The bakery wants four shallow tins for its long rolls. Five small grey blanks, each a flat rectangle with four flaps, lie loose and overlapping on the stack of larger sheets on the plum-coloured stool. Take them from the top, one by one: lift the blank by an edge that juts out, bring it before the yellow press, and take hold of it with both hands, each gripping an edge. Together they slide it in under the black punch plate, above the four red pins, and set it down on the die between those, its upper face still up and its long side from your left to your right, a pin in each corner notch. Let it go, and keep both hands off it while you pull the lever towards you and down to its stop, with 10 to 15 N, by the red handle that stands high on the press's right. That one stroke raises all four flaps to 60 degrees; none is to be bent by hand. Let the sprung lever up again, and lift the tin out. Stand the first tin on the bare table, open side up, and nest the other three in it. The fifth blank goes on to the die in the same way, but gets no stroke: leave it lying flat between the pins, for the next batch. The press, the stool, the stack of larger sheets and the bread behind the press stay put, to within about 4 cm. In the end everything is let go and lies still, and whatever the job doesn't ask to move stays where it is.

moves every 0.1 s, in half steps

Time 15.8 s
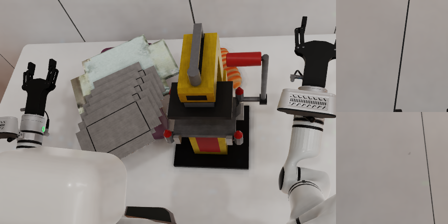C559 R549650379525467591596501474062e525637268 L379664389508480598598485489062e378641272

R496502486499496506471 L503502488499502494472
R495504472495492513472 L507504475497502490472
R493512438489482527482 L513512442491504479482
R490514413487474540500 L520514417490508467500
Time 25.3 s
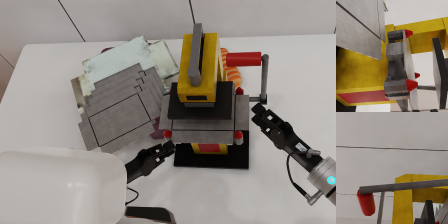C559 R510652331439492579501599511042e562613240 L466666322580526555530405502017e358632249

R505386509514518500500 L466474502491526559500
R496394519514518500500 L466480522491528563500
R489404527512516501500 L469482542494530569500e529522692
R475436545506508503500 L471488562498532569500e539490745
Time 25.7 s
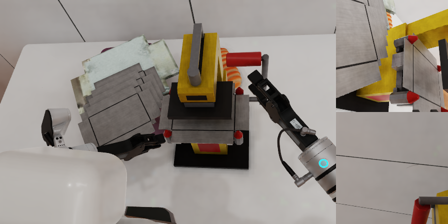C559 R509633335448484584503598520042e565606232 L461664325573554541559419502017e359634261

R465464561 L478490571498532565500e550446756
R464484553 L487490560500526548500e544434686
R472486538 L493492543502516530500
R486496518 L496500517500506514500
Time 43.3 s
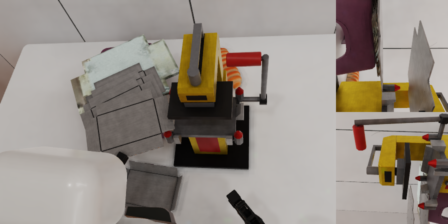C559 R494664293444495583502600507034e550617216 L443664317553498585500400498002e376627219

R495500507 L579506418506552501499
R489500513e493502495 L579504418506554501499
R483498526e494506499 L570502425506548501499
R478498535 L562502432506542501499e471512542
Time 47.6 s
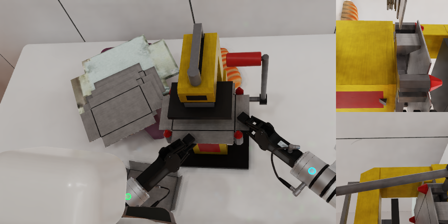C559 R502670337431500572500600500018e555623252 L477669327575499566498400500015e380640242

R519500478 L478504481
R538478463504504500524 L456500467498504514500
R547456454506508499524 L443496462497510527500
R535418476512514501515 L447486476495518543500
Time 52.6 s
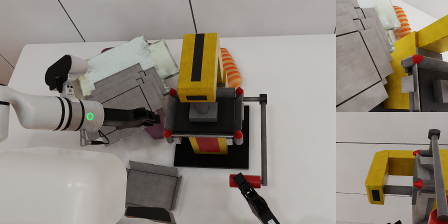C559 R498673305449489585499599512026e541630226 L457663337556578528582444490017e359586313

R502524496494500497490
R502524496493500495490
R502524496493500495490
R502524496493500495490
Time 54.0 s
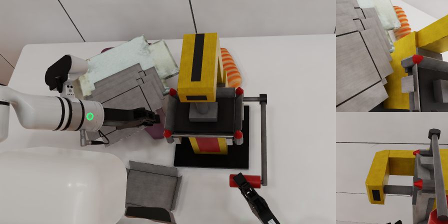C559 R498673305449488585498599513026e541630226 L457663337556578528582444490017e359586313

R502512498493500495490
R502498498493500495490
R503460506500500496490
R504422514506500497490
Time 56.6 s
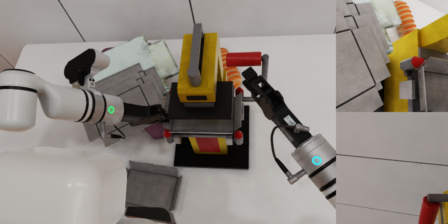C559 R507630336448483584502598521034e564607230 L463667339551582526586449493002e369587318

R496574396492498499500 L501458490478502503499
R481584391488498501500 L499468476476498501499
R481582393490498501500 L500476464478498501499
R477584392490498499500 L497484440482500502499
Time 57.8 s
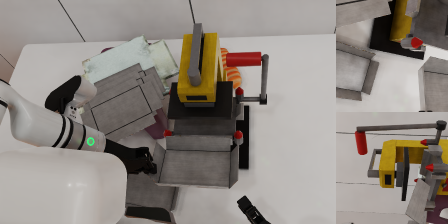C559 R499664291445495583502600507034e549616214 L459658306547588501588453508002e369578319

L505496493
L506496499
L504496500
L506496499
L506496499
L504498500
hold
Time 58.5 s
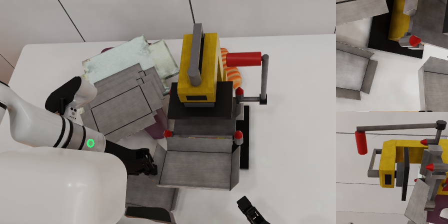C559 R499664290445495583502600507034e549616214 L460658306548588501588452507002e369578319

hold
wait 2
L492510501
L484520502
L460548503504502500499
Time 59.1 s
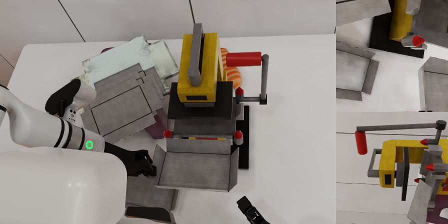C559 R499664290445495583502600507034e549616214 L458661306549587502587451505002e366581317

L442568503506502501499
L424586503506500503499
L420588505510502501499
L406586509516504502499
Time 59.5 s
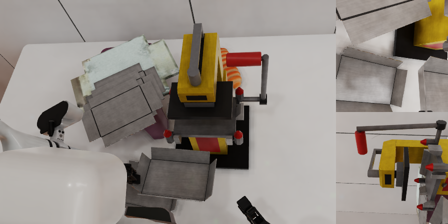C559 R499664290445495583502600507034e549616214 L444677308548587507587452497002e353590307

L401578512523506503499
L399574514527508503499
L399572516527508503499
L423576517518504502499
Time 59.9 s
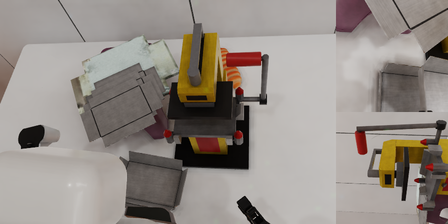C559 R499664290445495583502600507034e549616214 L428689311549585519587454482002e340594291

L451580514510502503499
L481564508
L494548503502500500499
L500536500
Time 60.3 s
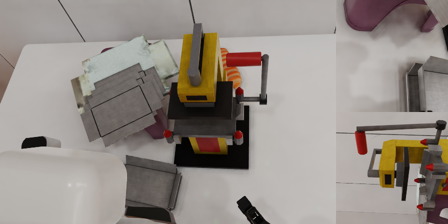C559 R499664290445495583502600507034e549616214 L422703314548584524587456479002e339601285

L500532496
L500518496
L500506496
hold
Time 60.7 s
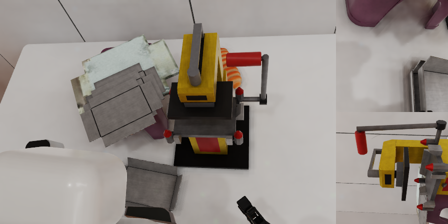C559 R499664290445495583502600507034e549616214 L422705314548584524587456479002e339604284

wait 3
L498502498500500500514
L498502500500500500513
L492490497500500500510
L485478494
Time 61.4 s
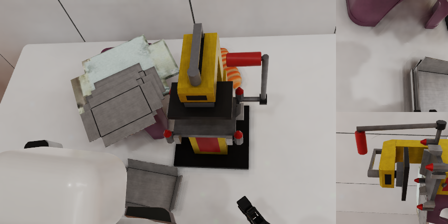C559 R499664290445495583502600507034e549616214 L421704313549584524587456479014e338603282

L483458496503488490509
L484444502507478477509
L493456509510466467506
L506470515513460460500
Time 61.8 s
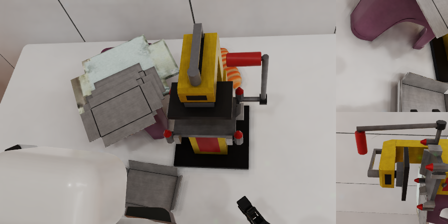C559 R499664290445495583502600507034e549616214 L420695315557574535582444486022e334601268

L514478516513456456500
L514478516513454454500
L515476520512454452500
L516476520512456452500
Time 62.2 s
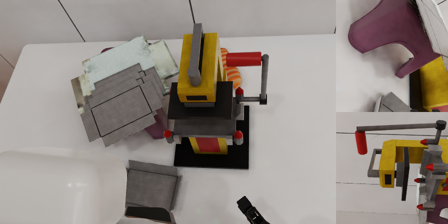C559 R499664290445495583502600507034e549616214 L424688320563546563558419502022e346615238

L517474522513456454500
L517472524515456454500e616558426
L515472526515456454500e624556443
L517474524515456454500
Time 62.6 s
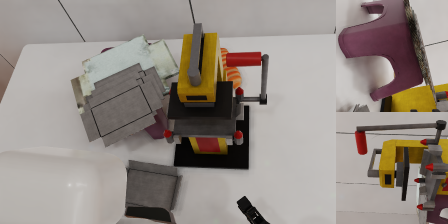C559 R499664290445495583502600507034e549616214 L427683324554523581532405505022e364625225

L517474522513458456500
L515476522513462458500
L512484517509472471500
L509490511506482481500
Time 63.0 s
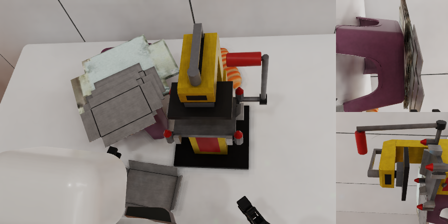C559 R499664290445495583502600507034e549616214 L430678328534502594503400501022e385633224

L502496504503492490500
hold
hold
hold
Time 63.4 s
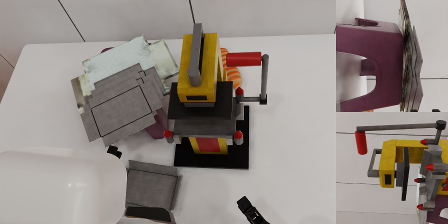C559 R499664290445495583502600507034e549616214 L431678328532500595500400500022e387634225

hold
L503502510
L506500519
L510500535
L513500545
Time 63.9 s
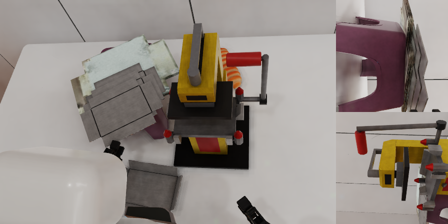C559 R499664290445495583502600507034e549616214 L432678332532500595500400500022e388635227

L513498541
L511498529
L506500513500500502478e486506516
L500500504500500502478e479504513
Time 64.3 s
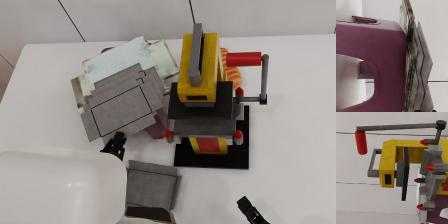C559 R499664290445495583502600507034e549616214 L433678338531500595500400500012e388637231

L500500500500500500488
hold
hold
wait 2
L500486496
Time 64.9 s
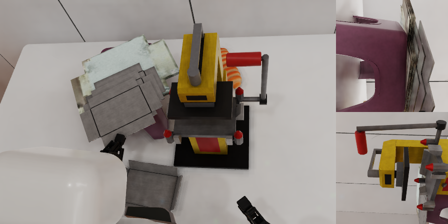C559 R499664290445495583502600507034e549616214 L433678338531500595500400500002e386637231

L499474494
L496444484500502500499
L495422476
L522436447502520500499
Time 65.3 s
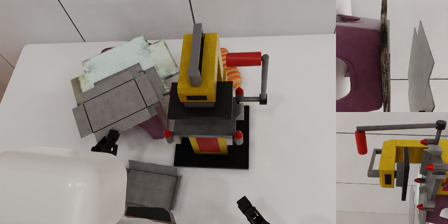C559 R499664290445495583502600507034e549616214 L434666334534499594500400499002e382632224

L549466420502536500499
R495500507 L566494408502546504499
R489500513 L572500407506548501499
R479498525 L574506407506550501499
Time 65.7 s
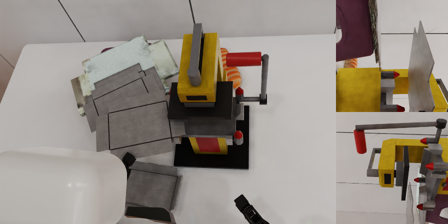C559 R497665292445496583502600507034e549617214 L448664316561497579499400497002e369629226

R472498534 L574508407506550501499
R468496538 L567504416506546501499
R468496540 L561506420504542502499
R477496531500500500484 L542504445504528502499e488506522
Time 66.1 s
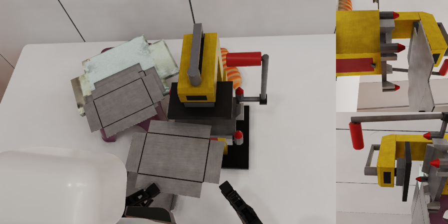C559 R491664298445495583502600507031e549618216 L461665299582495557498400494002e362629234

R484498522500500500484 L528502464504518502499e497504510
R493500513500500500489 L511500489502508500499
R499498506 L504500498
hold
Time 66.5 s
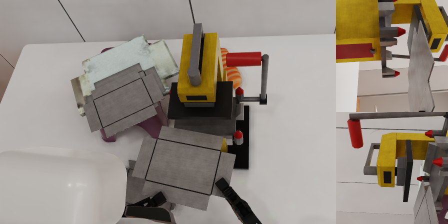C559 R489664300444495583502600507018e549619216 L463665296585495552498400493002e361630236

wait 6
R500502500
R500506500502500502500
R498504502502500502482
R496500502500500500482
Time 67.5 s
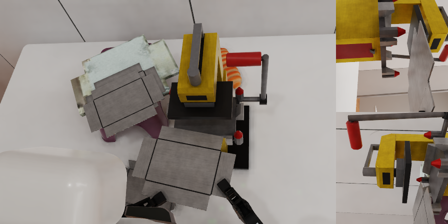C559 R490665301445495583501600507005e548620217 L463665296585495552498400493002e362630236

R501498512500498500491 L505498509500498500499
R508498519 L510496517500496500499
R519496544500492500500 L523496538498492500499
R528496565498488500500 L533494555498488500499
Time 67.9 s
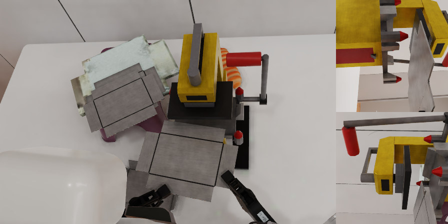C559 R492665307442495581500600506002e552620222 L466665302583496555499400494002e364632236

R534492583500486498499 L540490570498486500499
R537492588498484498499 L543492577496486500499
R533492593498486498499 L540492582496486498499
R527494593498486498499 L534492583496486498499e554526514
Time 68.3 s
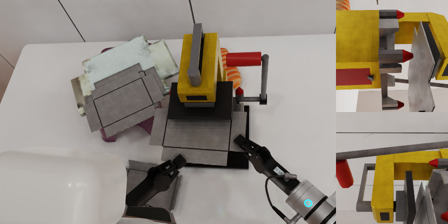C559 R499664325434498575500600503002e558618238 L474664317577497563499400497002e373637238

R518498580498490500499 L525496572496490500499
R512498565500494500499 L517498560498494500499
R505510540 L508508537
R500518520498498500499 L504518520498498500499
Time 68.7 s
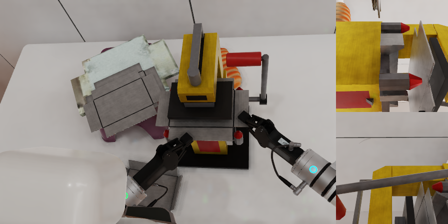C559 R502665336431499573500600502002e558620250 L477665327575499566499400499002e379640242

R499524506 L501524508
R498524502 L500524502498500500499
R498522498 L500520500
R498516498 L500516502
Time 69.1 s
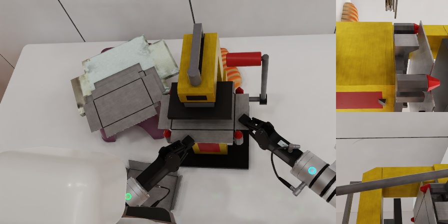C559 R502669337431499573500600501002e555623252 L477669327575500567500400500002e380641243

R498508500 L500508502
R496502500
hold
hold
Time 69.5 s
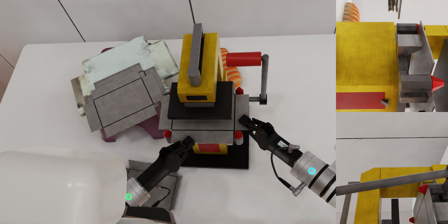C559 R502670337431499573500600501002e554624253 L477670328575500567500400500002e380641244

R498500498498500500519 L500500500498500500516
R498500498498500500519 L498500500498500500516
R510500485500498500514 L489500489500500500513
R523504475 L475506479
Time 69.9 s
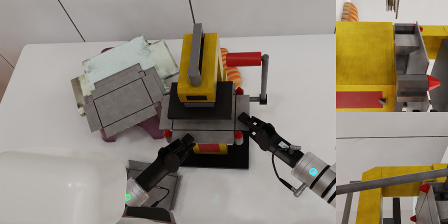C559 R503670336431499572499600501019e555623251 L476669327575499567499400500017e378640243

R538480463502504500524 L456500469498506514500
R547456456506508499524 L443494462495510527500
R536420478512514499516 L447484478493518543500
R514394502514518500500 L461482493492524555500
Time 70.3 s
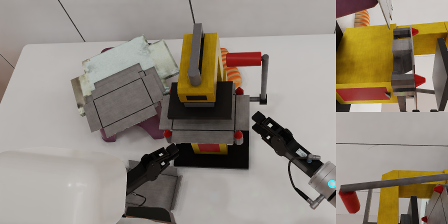C559 R509658330436495577501600508042e560616242 L467667322579518559520402503017e363633244

R504380514516520502500 L466468504495528559500
R505386511514520500500 L466472504495528561500
R498396520512516501500 L471478524495530561500
R489404529512514501500 L475486541495532559500e486392755
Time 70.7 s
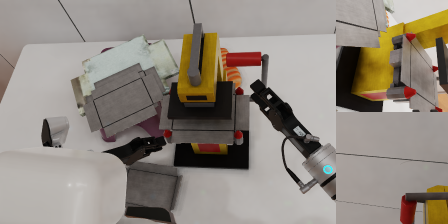C559 R509635334446485583502598519043e564608233 L461663325574554541558418503017e349621275

R475436547506510501500 L479492559499530559500
R463464561 L480496569501528558500
R466484552 L485496560501520542500
R472486538 L489492546503512526500e538410562
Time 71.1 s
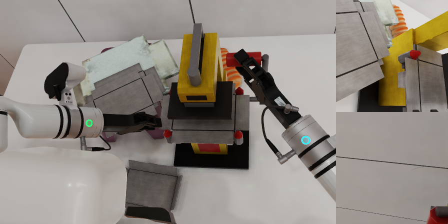C559 R504628344449484584502598521043e564610235 L458663334559575529580440492017e356598308

R486496518 L492500519499504512500
R493496505 L495498509
L494502501
L494502501
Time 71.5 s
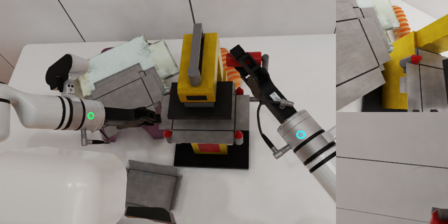C559 R503628346449484584502598520043e563611236 L458663337557578528582444491017e358592312

L494502501
L494502501
L496502500
hold
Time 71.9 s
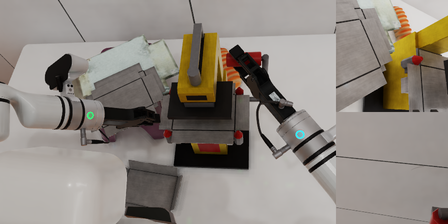C559 R502628346449484584502598520043e563611236 L457663337556578528582444491017e358592312

hold
hold
hold
R500500500502500500460
R500500500502500500460
